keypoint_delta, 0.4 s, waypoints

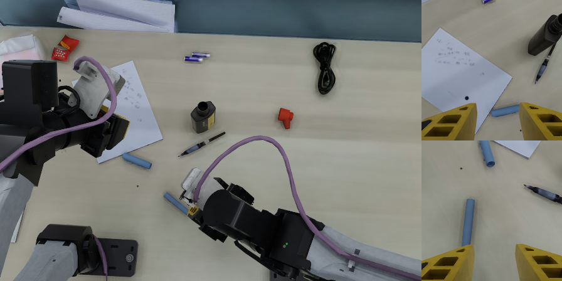R -16 724 105, -55 72 42, 57 -4 82, 34. L -175 621 233, 37 81 46, 84 -8 -53, 35. Camera 796, 0 96 29, 100 0 0

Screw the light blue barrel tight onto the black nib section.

R498525459492484520492488508 L521560492527481489549479503
